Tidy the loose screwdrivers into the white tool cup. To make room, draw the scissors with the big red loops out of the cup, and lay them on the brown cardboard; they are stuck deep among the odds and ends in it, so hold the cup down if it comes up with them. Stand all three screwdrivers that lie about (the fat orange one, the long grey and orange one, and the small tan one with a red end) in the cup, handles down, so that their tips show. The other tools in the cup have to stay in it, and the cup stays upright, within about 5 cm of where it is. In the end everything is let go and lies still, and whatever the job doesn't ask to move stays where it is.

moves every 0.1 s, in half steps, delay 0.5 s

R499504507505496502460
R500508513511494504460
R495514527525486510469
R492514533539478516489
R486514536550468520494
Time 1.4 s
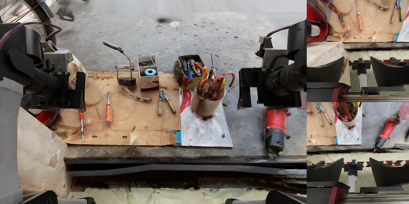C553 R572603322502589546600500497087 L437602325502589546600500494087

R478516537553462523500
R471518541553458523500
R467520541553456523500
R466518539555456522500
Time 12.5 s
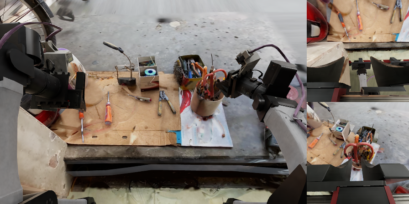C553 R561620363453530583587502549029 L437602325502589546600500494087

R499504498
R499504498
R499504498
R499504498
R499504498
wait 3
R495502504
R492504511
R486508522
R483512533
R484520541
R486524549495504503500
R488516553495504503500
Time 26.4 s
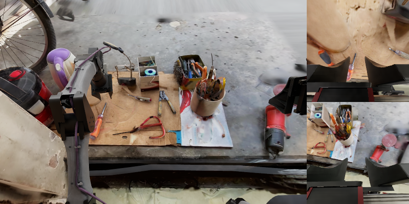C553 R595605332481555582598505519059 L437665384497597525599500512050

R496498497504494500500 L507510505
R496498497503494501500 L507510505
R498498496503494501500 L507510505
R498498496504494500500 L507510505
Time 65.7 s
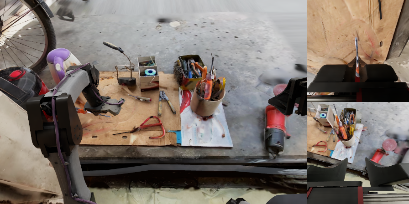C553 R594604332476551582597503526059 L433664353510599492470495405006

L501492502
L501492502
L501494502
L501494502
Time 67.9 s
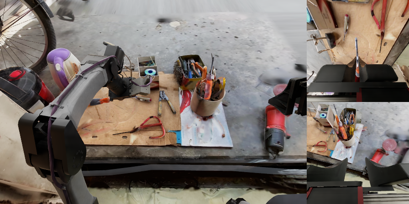C553 R594604332476551582597503526059 L470638358525592529503529404006

L611444504515444462495
L610432511518444460495
L613432516521444456495
L613442518521444456495
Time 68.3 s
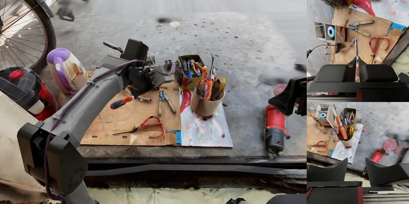C553 R594604332476551582597503526059 L494627357536582545530535411006

L614458524519444457495
L617472530519446457495
L614478538521446456495
L611478541524448457495
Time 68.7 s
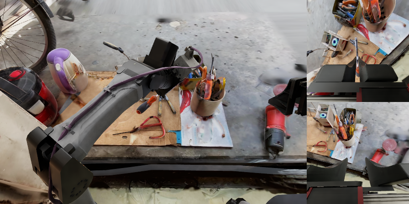C553 R594604332476551582597503526059 L517615356542567561555534424006

L610474548527452456495
L609476554532454456495
L592494560530460461495
L578512564527464469495
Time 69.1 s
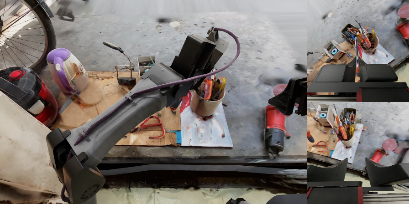C553 R594604332476551582597503526059 L540599356545544578577525442006

L544544567516472483495
L520564568508480494495
L503570556501486502495
L499558547500490504495
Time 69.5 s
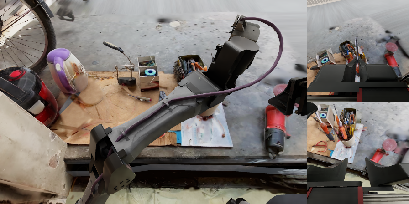C553 R594604332476551582597503526059 L562586361539514591591508460006

L493548541498492505495
L494542534498492505495
L498544528498494505495
L500550527496494506495
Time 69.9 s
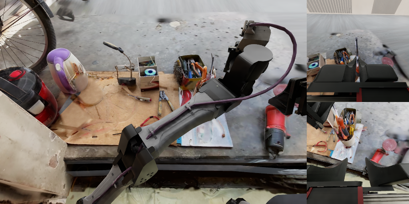C553 R594604332476551582597503526059 L571586368531499595595498469006

L502554526497494508495
L500554527497494508495
L500554527497494508495
L500554527495494509495
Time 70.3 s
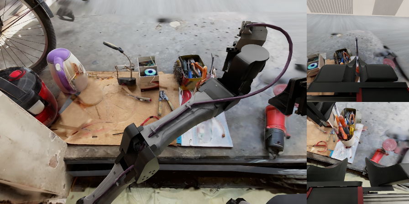C553 R594604332476551582597503526059 L571586370530498595595497470006

L499556525495494509495
L500554527495494509495
L500554527497494508495
L500554527497494508495
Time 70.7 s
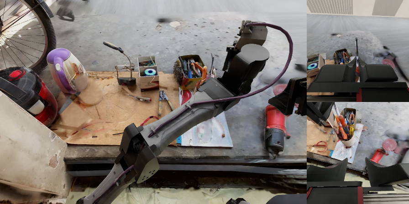C553 R594604332476551582597503526059 L571585370530497595595496470006

L500556527495494509495
L499558525495494509495
L499556525495494509495
L500558527495494509495
L500558527495494509495
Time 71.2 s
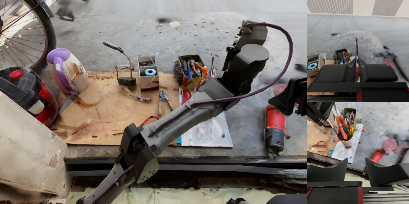C553 R594604332476551582597503526059 L570585370530497595595496470006

L500558527495494509495
L500558527495494509495
L499556525495494509495
L500552522495494509495
L501540515496496506495
L500526509
L499520507
L499520507
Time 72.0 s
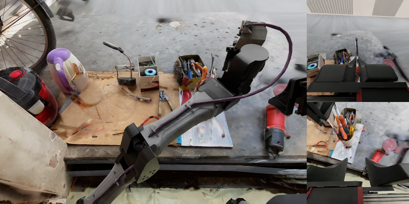C553 R594604332476551582597503526059 L570587371530498595595497470006

L496528511497496504495
L494536514495494503495
L489552523490492503495
L484566530485490501495
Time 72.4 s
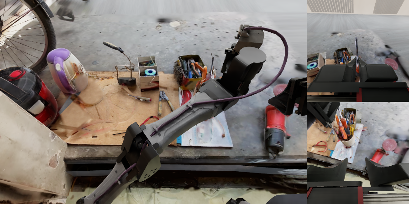C553 R594604332476551582597503526059 L571590373529499596596498471006

L482580536482488500495
L482578536483488497495
L485568528488490497495
L486560522491492495495
L488566517493494499495
L489568514494496501495
L489558510
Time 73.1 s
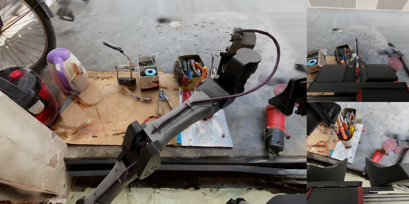C553 R594604332476551582597503526059 L568597376526506597597497475006

L487540506
L490528503
L489520501
L490518498
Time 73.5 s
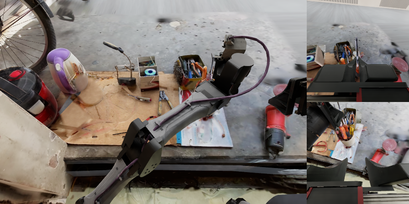C553 R594604332476551582597503526059 L567606380523509597597495478006

L492522497
L494522496
L494522496
L495522498
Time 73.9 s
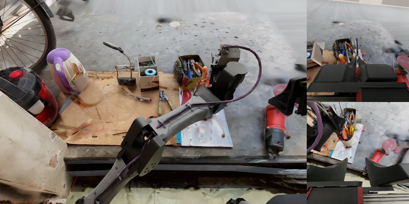C553 R594604332476551582597503526059 L566614381522510597598494479006

L495522498
L495522498
L495522498
L495522498
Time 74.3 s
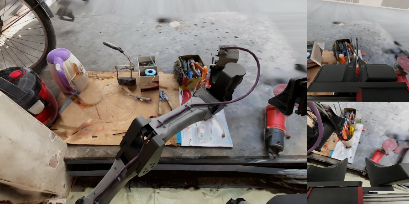C553 R594604332476551582597503526059 L566614381521508597598493479006

L495522498
L496522497
L498520496496500506495
L501520497496502506495
L501520497496502506495
L501518497498502505495
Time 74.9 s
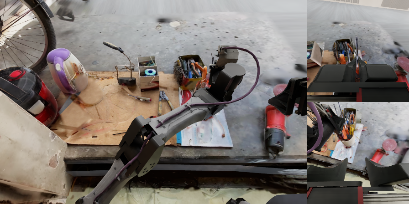C553 R594604332476551582597503526059 L565614381521508597598492479006

L501518497497502508495
L503520496497502508495
L503518496497502508495
L503518496497502508495
L503518496497502508495
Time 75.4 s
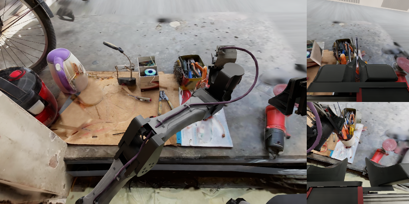C553 R594604332476551582597503526059 L565614381521508597598491480006

L503518496497502508495
L503518496497502508495
L503518496497502508495
L503518496497502508495
L501516497498502505495
L500514500
L500516500498500505495
L502518499498500505495
L502516499
L500508500498500505515
L498498501498500505515
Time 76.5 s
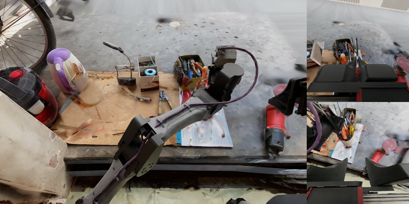C553 R594604332476551582597503526059 L565614381521508597597491479006

L499484498499500503511
L498464496
L495446498505494493507
L493428499510494488507
L486404480511492486500
